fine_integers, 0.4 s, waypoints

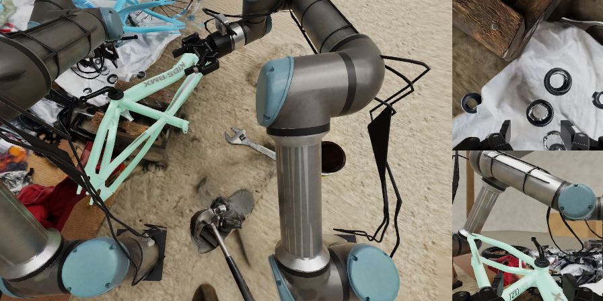R 559 167 219, -54 84 0, 84 54 -1, 76. L 665 493 72, 0 0 -100, -35 94 0, 65. Camera 86 7 762, 33 2 -94, 2 -100 -1
55880,16658,21924,-7854,-14246,-7752,7563,66542,49284,7164,-5567,30879,-11,6453

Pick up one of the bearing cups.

55872,16657,21912,-7858,-14241,-7750,7540,66124,50403,1359,-4872,30997,-14,6460
